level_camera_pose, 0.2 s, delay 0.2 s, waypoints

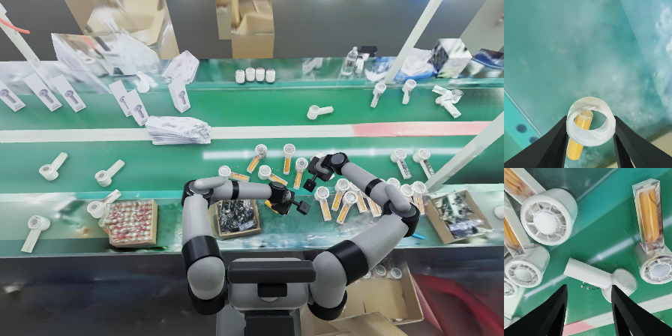R 302 1057 586, 16 97 20, -81 1 59, 39. L 143 1119 448, 12 99 -7, -46 0 -89, 38. Camera 1196, 0 86 51, 100 -1 0
R576764397516597520419501559039 L536780362512599493454500411038

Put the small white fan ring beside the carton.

L536783361513599493452500412000
